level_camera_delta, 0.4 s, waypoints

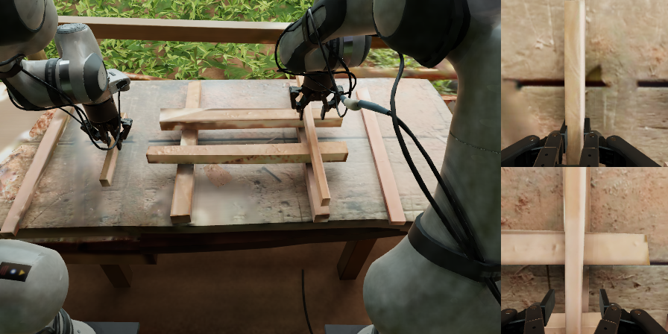R 182 686 788, 0 100 2, 100 0 4, 58. L -371 760 737, 2 100 -1, 100 -2 5, 21. Camera 797, 1 75 66, 100 -2 0

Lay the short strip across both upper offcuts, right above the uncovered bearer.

R585478489497503500523 L557423507501500501479
